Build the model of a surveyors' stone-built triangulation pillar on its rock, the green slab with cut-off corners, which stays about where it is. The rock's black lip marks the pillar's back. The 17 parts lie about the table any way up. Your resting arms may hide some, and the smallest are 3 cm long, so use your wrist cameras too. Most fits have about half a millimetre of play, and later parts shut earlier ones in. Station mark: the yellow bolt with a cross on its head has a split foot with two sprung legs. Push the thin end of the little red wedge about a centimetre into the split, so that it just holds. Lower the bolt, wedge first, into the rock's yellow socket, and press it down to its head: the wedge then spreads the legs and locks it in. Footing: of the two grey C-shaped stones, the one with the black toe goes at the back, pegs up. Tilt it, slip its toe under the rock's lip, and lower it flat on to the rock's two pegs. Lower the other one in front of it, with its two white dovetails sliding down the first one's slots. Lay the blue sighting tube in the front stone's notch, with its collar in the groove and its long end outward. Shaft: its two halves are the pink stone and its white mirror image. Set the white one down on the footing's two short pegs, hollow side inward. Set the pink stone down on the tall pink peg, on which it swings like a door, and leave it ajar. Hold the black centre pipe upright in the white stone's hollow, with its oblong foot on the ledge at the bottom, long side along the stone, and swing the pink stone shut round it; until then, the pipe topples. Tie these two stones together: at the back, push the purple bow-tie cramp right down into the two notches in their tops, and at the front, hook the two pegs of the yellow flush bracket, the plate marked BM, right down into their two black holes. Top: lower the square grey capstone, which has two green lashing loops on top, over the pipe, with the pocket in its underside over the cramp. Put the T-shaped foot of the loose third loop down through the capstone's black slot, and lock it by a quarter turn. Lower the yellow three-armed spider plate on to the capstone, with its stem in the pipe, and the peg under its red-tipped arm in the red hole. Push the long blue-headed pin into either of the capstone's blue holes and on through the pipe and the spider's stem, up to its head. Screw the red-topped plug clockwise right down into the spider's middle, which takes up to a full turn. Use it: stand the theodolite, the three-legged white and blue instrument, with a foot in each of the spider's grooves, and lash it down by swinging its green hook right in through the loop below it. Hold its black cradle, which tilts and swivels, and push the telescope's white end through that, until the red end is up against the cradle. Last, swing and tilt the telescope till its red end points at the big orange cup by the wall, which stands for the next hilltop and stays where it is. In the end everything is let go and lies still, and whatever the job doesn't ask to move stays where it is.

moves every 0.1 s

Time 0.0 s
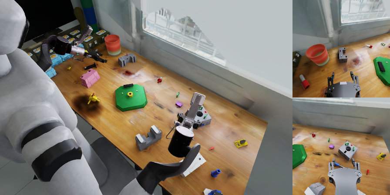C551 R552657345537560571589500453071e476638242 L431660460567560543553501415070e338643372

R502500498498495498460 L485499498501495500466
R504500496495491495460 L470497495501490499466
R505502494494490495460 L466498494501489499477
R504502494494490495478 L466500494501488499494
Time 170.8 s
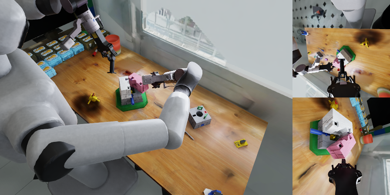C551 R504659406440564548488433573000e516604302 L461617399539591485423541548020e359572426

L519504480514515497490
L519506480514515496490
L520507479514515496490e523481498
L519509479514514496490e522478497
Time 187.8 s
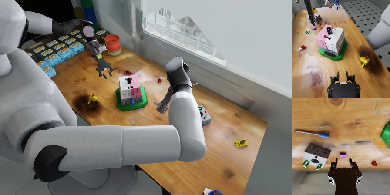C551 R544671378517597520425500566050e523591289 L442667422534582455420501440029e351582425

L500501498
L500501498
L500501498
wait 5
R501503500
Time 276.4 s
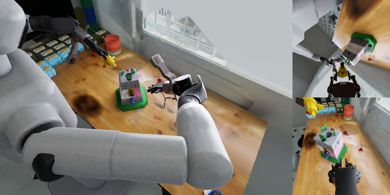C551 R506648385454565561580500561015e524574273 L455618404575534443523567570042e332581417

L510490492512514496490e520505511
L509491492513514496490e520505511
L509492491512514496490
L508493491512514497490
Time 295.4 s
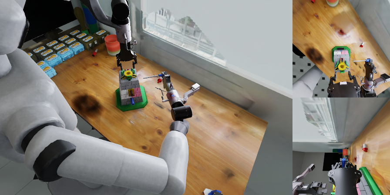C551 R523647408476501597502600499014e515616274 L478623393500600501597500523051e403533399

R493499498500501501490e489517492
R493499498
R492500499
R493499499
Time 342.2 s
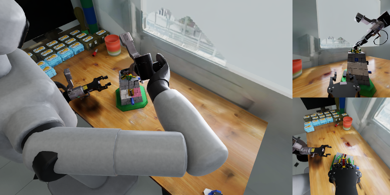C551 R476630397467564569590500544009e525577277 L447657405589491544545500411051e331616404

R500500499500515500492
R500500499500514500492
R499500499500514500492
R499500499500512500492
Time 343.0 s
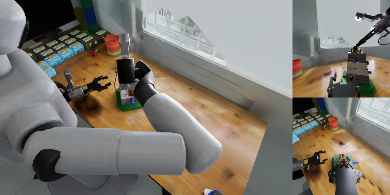C551 R477630397492565576599500511009e525581279 L447657405589491544545500411051e331616404

R499500499500507500492
R499500500500507500492
R499500500500506500492e499509507
R499500500500506500492e499510507
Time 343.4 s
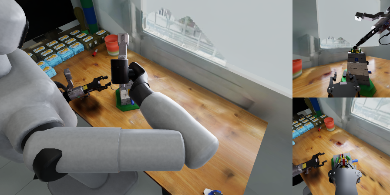C551 R477630397499565576600500501009e525583282 L447657405589491544545500411051e331616404

R499501500500507500492
R499500500500507500492
R499500499500507500492
R500500500500500500492
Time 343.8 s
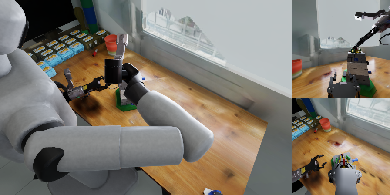C551 R477630397506565576600500493009e524585285 L447657405589491544545500411051e331616404

R500500500500500500492
hold
hold
hold
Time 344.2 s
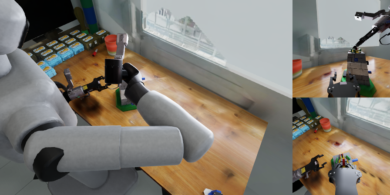C551 R477631397506565576600500492009e524585285 L447657405589491544545500411051e331615404

hold
R500500500500500500514 L500487500
R500500500500500500509 L500475500
R499480491500500500507 L500467500
R499460482 L501467500
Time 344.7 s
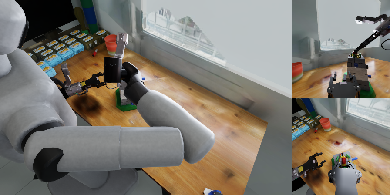C551 R477627394506566575600501492018e524583283 L447648405589492545545500411051e329611406

R509464477501497498500 L501479500
R519481474500495497500 L501491500
R522493474498496498500
R522494475498496498500e495502459
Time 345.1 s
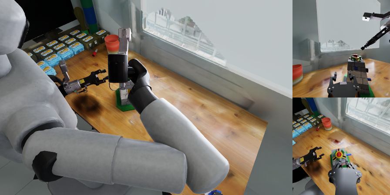C551 R483619384503567574600498498018e524579268 L447644405589491545545500411051e328609406

R523496473497495498500e492504457
R523498472497495499500
R524499472497495498500
R524501470497495497500
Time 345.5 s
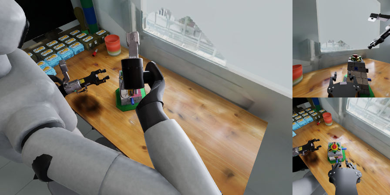C551 R492619373499570571600494507018e520579252 L447644405589491545545500411051e328609406

R523501471497495498500
R523501471497495498500
R525501471496495498500
R524502471496495498500
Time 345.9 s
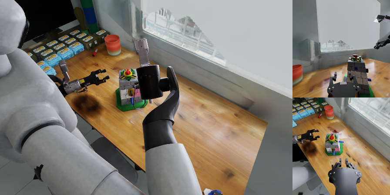C551 R501620361495574568598492517018e513579238 L447644405589491544545500411051e328609406

R524501471497494498500
R524502470497494498500
R524503471496495498500
R523503472496494498500
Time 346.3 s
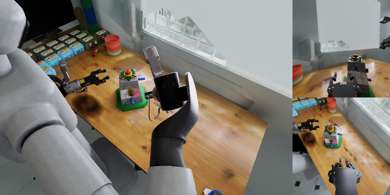C551 R510621350491577563595489527018e506578230 L447644405589491544545500411051e328609406

R523503471496494498500
R523504471496495498500
R522505471496494498500
R522505470496493498500
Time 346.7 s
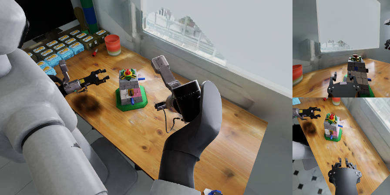C551 R519622338488581558592487538018e502578225 L447644405589491544545500411051e328609406

R522504471496494498500
R522505471496494498500
R522506471496493498500
R522506471496493498500
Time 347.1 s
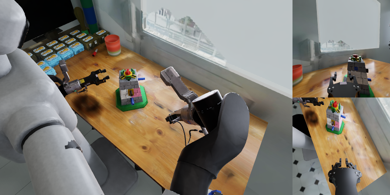C551 R527624327485584551586486549018e500577223 L447644405589491544545500411051e328609406

R522506471496493498500e496492497
R522507470496493498500e497491498
R521510468494494498500
R520509469495493498500
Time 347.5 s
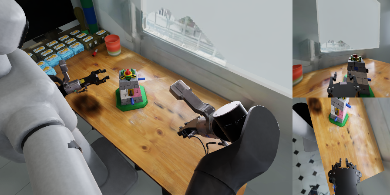C551 R536627315483588545579486559018e499574222 L447644405589491544545500411051e328609406

R521508470495492497500
R521510470495493497500
R518514468494493498500
R518514467493492499500
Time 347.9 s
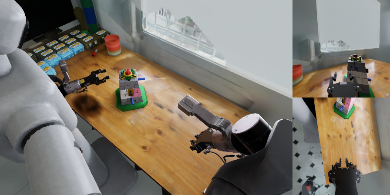C551 R544630304483591538571485569018e499568223 L447644405589491544545500411051e328609406

R519513468493492498500e504476509
R518515467493492498500
R518515468494492498500
R518514469494492497500
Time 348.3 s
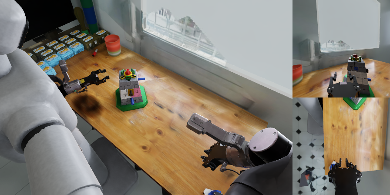C551 R552635292482594529560487579018e501562227 L447644405589491544545500411051e328609406

R518515469493491497500
R518515469494491497500e507494510
R517515469494491497500
R517516470493491497500
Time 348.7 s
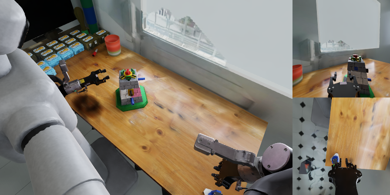C551 R559641280484597518548491587018e503561229 L447644405589491544545500411051e328609406

R516517473494491497500
R513516476495492498500e507498508
R509511484497494499500e505492509
R506511484496495498500
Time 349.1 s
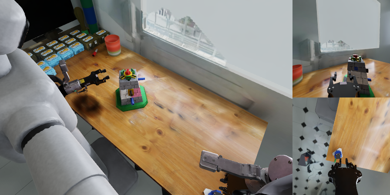C551 R564646272486598512538495592018e505561232 L447644405589491544545500411051e328609406

R505512486496495498500
R503511489497496499500
R503509493498497499500e504490509
R503507494498497499500e504484511
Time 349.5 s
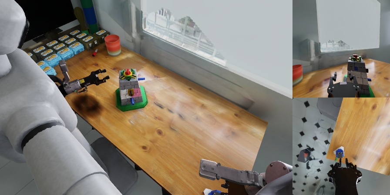C551 R566650269488599508532496595018e506561233 L447644405589491544545500411051e328609406

R502505490496497499500
R501506492497498500500
R501505494498498500500
R502506494499498499500e502496504
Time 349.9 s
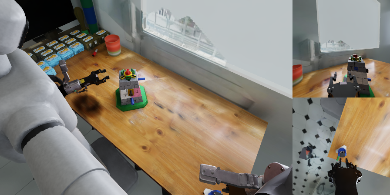C551 R567653267489599505529498596018e507559235 L447644405589491544545500411051e328609406

R502504496e502494505
R500502494
R500501497
R500500498
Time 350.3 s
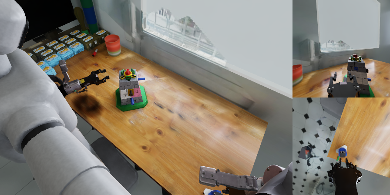C551 R567653266489599505528499596018e507558236 L447644405589491544545500411051e328609406

hold
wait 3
R500502499499499500540
R499505499499499500540
R498507500499500500530
